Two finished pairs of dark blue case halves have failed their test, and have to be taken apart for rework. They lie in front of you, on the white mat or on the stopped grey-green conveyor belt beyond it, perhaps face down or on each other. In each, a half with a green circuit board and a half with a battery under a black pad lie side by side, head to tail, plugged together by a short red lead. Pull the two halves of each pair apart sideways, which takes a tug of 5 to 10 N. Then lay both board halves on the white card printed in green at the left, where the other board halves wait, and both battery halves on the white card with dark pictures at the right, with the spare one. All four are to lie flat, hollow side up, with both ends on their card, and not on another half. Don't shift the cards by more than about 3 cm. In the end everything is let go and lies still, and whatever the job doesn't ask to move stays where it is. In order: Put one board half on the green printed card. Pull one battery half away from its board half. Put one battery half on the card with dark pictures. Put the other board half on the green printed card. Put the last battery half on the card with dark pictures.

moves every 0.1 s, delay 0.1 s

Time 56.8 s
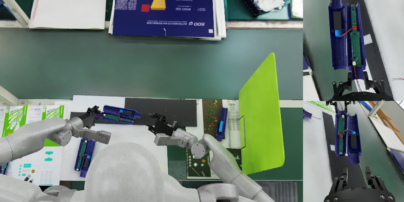C571 R502791330419530551525439576037e605748237 L450790336537578550475561424024e374688268

R499498501
R499498501
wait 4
R496502502
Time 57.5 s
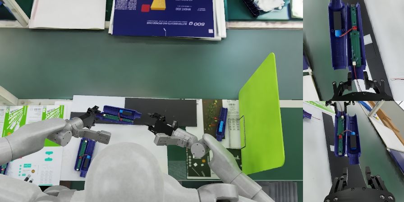C571 R502790331419530551525439575037e605748237 L450790336537578550475560424024e374689268

R491504505
R485508509500500499500
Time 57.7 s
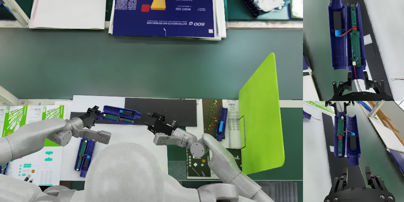C571 R501790331419529551525439575037e604749238 L450790336537578550475560424024e374689268

R481510512
R482508512500501499500
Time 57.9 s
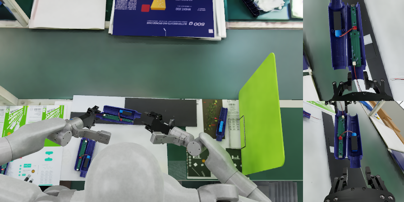C571 R498792333419530550524439576037e601752239 L450790336537578550475560424024e374689268

R485507511
R489505508
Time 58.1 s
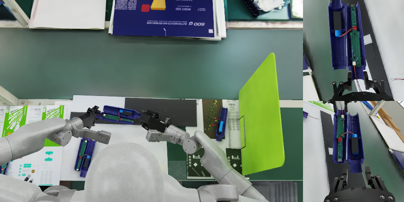C571 R494794335420531551524439575037e598755241 L450790336537578550475560424024e374689268

R493505506
R497503503500500500494
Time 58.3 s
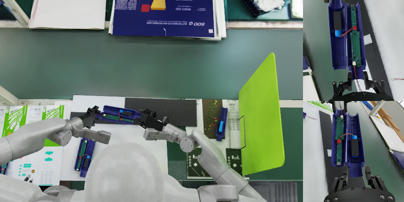C571 R492795337420531551525439575037e596756243 L450790336537578550475560424024e374689268

R499502500500500500494
hold
